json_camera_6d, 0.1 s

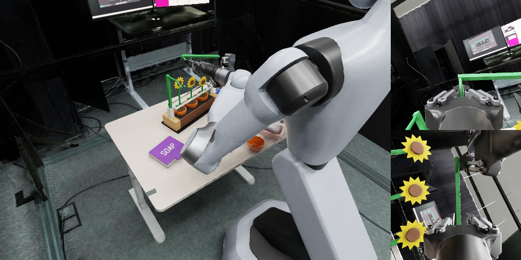R 55 -315 1176, -63 -77 13, 54 -54 -65, 27. L -39 -309 1098, -72 -43 54, 66 -21 72, 8. Camera 825, -1 -74 -67
{"right": {"position": [0.055, -0.315, 1.176], "rotation": [-0.567, 0.338, -0.751, 0.535, -0.542, -0.648], "gripper": 0.027}, "left": {"position": [-0.039, -0.309, 1.098], "rotation": [0.198, -0.879, -0.433, 0.662, -0.206, 0.720], "gripper": 0.008}}

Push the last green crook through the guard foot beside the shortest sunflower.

{"right": {"position": [0.054, -0.315, 1.176], "rotation": [-0.568, 0.341, -0.749, 0.533, -0.541, -0.650], "gripper": 0.028}, "left": {"position": [-0.039, -0.312, 1.096], "rotation": [0.196, -0.875, -0.442, 0.665, -0.212, 0.716], "gripper": 0.000}}
